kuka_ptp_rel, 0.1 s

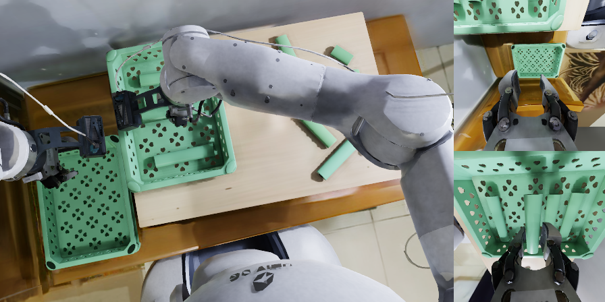R joints -17 -87 -3 -63 -19 -27 68, 436 93 306, 0 25 -97, 100 1 1, 29. L joints 13 -20 5 -106 30 -52 -49, 361 295 367, 0 -21 -98, -100 1 0, 40. Camera 201 27 1153, 15 -3 -99, -20 -98 0

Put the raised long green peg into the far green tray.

R: PTP_REL {A1 -0.83, A2 -0.26, A3 -0.55, A4 0.91, A5 -0.87, A6 -0.24, A7 -1.12}
R: GRIP(0.0)
L: GRIP(40.3)
